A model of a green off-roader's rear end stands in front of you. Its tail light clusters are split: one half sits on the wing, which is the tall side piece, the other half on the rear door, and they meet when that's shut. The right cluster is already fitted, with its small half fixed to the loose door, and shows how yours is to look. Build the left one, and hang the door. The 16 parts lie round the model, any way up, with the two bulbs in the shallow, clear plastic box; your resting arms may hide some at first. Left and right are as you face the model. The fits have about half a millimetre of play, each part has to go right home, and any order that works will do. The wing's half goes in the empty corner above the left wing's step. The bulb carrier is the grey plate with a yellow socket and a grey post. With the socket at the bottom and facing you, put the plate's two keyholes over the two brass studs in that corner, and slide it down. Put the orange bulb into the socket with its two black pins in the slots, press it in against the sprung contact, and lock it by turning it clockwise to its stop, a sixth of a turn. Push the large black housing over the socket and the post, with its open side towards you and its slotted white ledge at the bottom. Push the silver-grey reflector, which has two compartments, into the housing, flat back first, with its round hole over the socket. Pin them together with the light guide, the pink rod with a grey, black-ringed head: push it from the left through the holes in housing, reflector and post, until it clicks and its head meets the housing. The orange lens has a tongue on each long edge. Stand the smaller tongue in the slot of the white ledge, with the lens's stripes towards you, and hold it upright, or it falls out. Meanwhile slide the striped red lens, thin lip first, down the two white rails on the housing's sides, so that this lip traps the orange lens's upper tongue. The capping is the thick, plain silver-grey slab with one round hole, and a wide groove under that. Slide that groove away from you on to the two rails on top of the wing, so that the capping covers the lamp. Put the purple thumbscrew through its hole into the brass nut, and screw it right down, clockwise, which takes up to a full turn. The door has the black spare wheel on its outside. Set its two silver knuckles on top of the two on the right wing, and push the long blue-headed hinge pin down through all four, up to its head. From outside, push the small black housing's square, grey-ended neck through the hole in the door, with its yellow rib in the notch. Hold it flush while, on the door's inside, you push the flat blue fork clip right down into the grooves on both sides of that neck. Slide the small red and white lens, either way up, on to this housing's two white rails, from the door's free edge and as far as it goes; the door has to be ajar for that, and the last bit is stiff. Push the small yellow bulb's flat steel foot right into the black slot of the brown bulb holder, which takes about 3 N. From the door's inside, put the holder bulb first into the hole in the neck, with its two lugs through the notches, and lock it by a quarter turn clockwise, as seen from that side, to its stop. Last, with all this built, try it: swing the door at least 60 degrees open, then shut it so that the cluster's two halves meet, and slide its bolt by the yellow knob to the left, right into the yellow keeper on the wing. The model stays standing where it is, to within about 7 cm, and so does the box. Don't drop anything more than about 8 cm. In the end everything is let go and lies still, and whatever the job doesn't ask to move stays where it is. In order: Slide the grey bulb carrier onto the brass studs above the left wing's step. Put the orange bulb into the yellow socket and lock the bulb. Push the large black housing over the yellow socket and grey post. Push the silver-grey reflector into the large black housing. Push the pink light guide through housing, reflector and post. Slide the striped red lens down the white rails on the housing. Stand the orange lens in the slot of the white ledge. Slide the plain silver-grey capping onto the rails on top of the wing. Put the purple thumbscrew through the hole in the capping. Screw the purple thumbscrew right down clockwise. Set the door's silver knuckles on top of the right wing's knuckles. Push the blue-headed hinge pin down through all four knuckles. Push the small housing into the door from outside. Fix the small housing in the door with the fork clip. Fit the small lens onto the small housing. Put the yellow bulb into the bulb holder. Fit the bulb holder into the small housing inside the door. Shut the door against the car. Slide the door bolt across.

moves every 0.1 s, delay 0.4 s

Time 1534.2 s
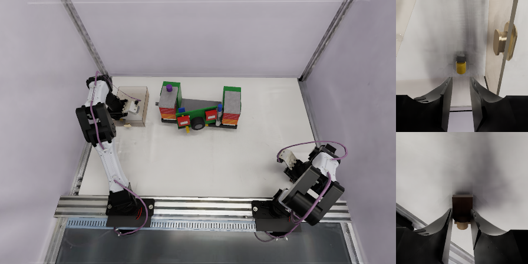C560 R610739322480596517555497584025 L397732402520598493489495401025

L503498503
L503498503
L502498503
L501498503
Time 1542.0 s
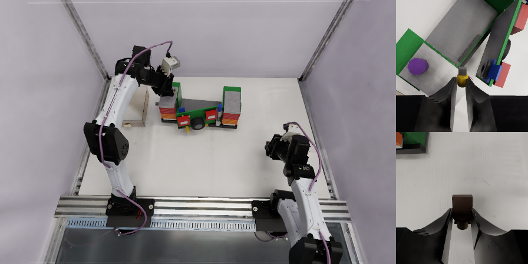C560 R578714357487553584598520503026 L477681397570565529549486414013

R482461520516504519490 L542468476492500481490
R484462518516504517490 L538469477493501482490
R482460517516503519490 L538469474492502481490
R482460516515503520490 L538469472491502481490
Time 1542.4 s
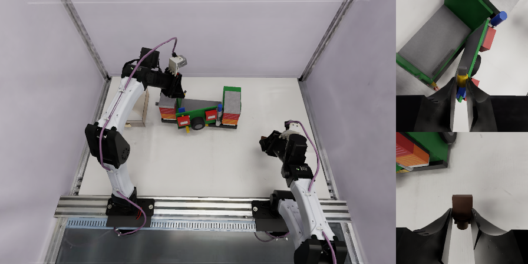C560 R571709361482544588594535502026 L489677391579557524548470417013

R485461515515503518490 L533472474492502483490
R484459513515502519490 L534471471491503483490
R483458512514502520490 L533470469490504483490
R485461510513502519490 L529472472492504484490
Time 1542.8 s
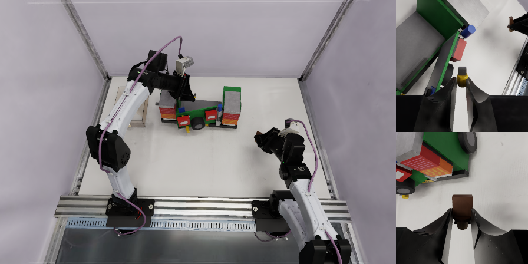C560 R565703364476534591586550504026 L499673384585549518543453423013

R484459509513501520490 L528472468490505484490
R484457508513501521490 L528472465489506484490
R487460507512501519490 L524473469491506486490
R486458505512500521490 L524473465490507486490
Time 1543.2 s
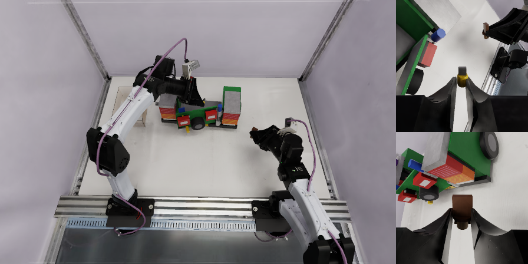C560 R557695365469523592575566508026 L510670374591540509535436431013

R486456504512499522490 L523473462489507486490
R488461503511500519490 L518476466491506488490
R486458501511498521490 L517476462489508488490
R486456499511498522490 L516475460488509488490
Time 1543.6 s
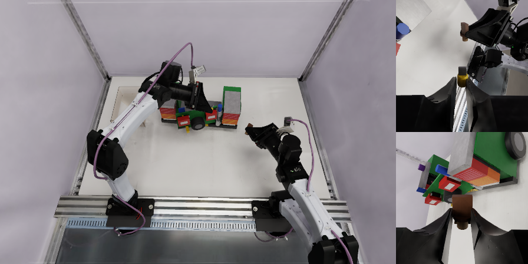C560 R552689365464515592564576512026 L516667366594533501527425439013

R490460499511499519490 L513478466490508489490
R489458498511498521490 L512480461489509490490
R489457496510498522490 L511480459488510490490
R492462497509498519490 L507481465491508491490
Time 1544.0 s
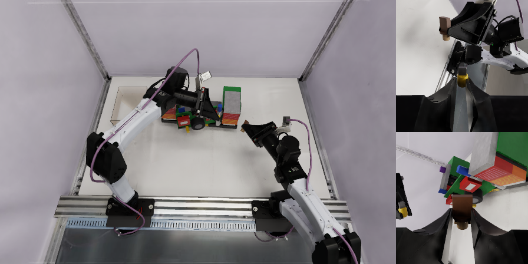C560 R547683365459506591549586516026 L521665356596526491519415451013

R493461496509498519490 L506487462490510492490
R496463496509498518490 L504492464490510492490
R498467496509499515490 L503494469492508492490
R498468495509499514490 L504499484497506493490
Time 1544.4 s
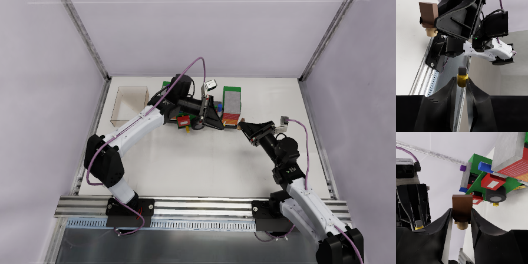C560 R542676363454497589533592520026 L525664345596520481512407464013

R498468495508499513490 L505498499502503493490
R498469495508499513490 L506499508505501493490
R499471496508499512490 L506505510504501494490
R502474497508501509490 L507506512503501496490
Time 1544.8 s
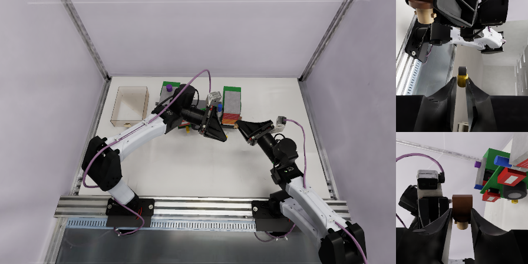C560 R539671362451491587519596521026 L526666336594514470508403479013

R504477498508502507490 L507504512502501497490
R505480499508503505490 L507500511503501497490
R505481499508503505490 L507494512504501496490
R505481499508503504490 L507489513505500495490
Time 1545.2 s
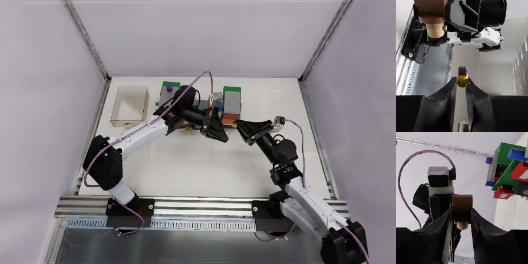C560 R538668360450487585511597522026 L527666337595511470504403477013

R505482499508503504490 L506489513504500495490
R505483499507502503490 L505491511504500496490
R504486499506502503490 L504492509504500496490
R502490499504501502490 L503492507504500496490
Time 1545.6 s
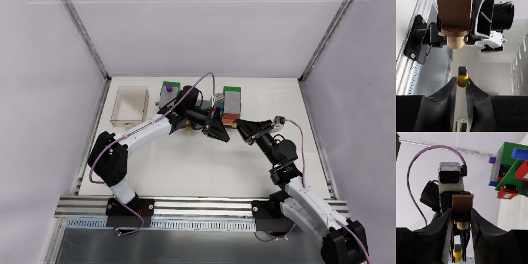C560 R537667360450485585509597522026 L529668339594512469505403478013

R501494499 L502493506504500496490
L502493506504500496490
L502493506504500496490
R499502500 L502493505503500497490
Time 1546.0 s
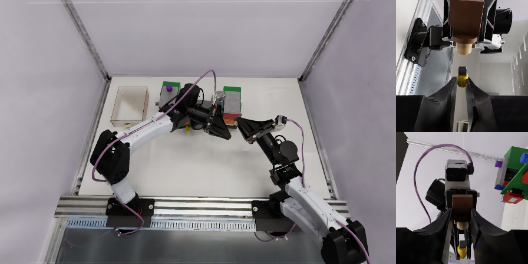C560 R539663360452479585506596527026 L530667340594511469505403478013

R499503500 L501495504503500497490
R499503500 L500497502
R500503500
R500503500
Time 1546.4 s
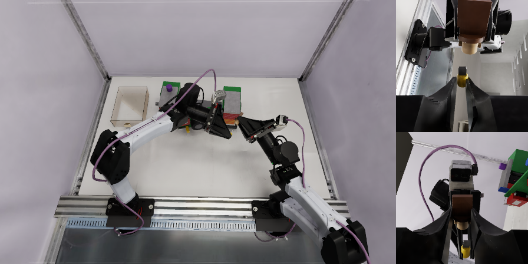C560 R539662360453477585506596529026 L530667341595510469503403476013

R500502500
R499502500 L500502499
R499502500 L500502499
R499502500 L500502499
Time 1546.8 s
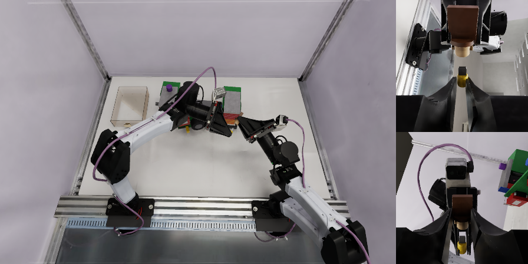C560 R539662360453477585506596529026 L530665342595509469501403474013

R500502500 L500502499
R500502501 L500502499
R500502501 L500502500
R499502500 L500502500
R499502500 L502501502
L504500505499498499490
L504499505
L505497507500498498490
L506497508501497498490
L507497510502497497490
